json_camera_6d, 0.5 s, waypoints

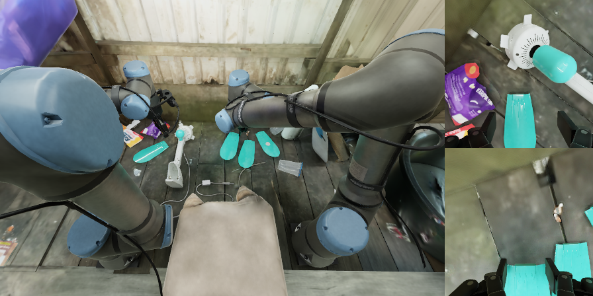R 60 -76 929, 1 58 82, 96 23 -18, 52. L -275 -78 852, 3 56 83, 62 64 -46, 81. Camera 765, 1 -59 -81
{"right": {"position": [0.060, -0.076, 0.929], "rotation": [0.293, -0.783, 0.548, 0.956, 0.232, -0.180], "gripper": 0.052}, "left": {"position": [-0.275, -0.078, 0.852], "rotation": [0.785, -0.523, 0.332, 0.619, 0.639, -0.457], "gripper": 0.081}}

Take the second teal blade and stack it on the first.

{"right": {"position": [-0.007, -0.105, 0.830], "rotation": [0.700, -0.595, 0.395, 0.714, 0.561, -0.420], "gripper": 0.040}, "left": {"position": [-0.189, -0.066, 0.748], "rotation": [0.700, -0.706, -0.106, 0.591, 0.656, -0.469], "gripper": 0.087}}
